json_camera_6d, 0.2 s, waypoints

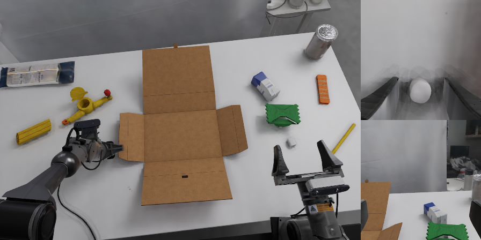R 295 70 669, -12 -91 39, 99 -10 8, 105. L -257 107 907, -2 15 99, 99 -14 4, 43. Camera 875, -3 -43 -90
{"right": {"position": [0.295, 0.070, 0.669], "rotation": [0.032, -0.397, -0.917, 0.992, -0.101, 0.078], "gripper": 0.105}, "left": {"position": [-0.257, 0.107, 0.907], "rotation": [-0.143, -0.980, 0.142, 0.990, -0.139, 0.037], "gripper": 0.043}}

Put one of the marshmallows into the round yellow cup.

{"right": {"position": [0.295, 0.070, 0.669], "rotation": [0.031, -0.397, -0.917, 0.992, -0.101, 0.078], "gripper": 0.105}, "left": {"position": [-0.258, 0.107, 0.907], "rotation": [-0.135, -0.982, 0.134, 0.991, -0.132, 0.034], "gripper": 0.037}}
